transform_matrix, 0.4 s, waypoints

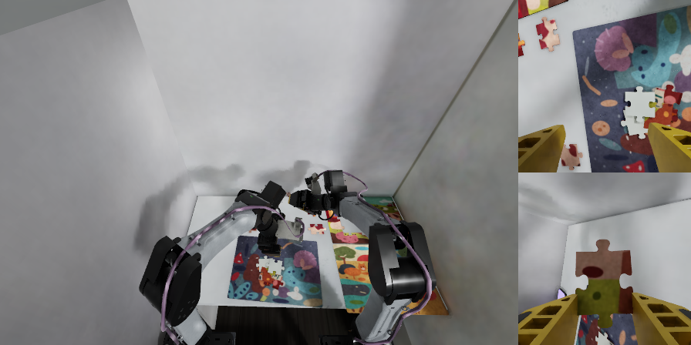R 422 -72 137, 40 71 -58, 17 -68 -71, 43. L 276 -10 135, 10 -37 -92, -97 16 -17, 72. Camera -97 28 821, 71 4 -71, 3 -100 -3
right matrix: 0.901 0.175 0.396 0.422 -0.181 -0.678 0.712 -0.072 0.393 -0.714 -0.580 0.137; gripper: 0.043
left matrix: -0.216 -0.971 0.099 0.276 -0.913 0.165 -0.373 -0.010 0.346 -0.171 -0.923 0.135; gripper: 0.072

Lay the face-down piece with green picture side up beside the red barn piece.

right matrix: 0.700 0.577 0.420 0.472 0.450 -0.814 0.368 -0.091 0.554 -0.069 -0.830 0.057; gripper: 0.036
left matrix: -0.174 -0.985 -0.002 0.248 -0.985 0.174 0.005 0.013 -0.005 0.002 -1.000 0.075
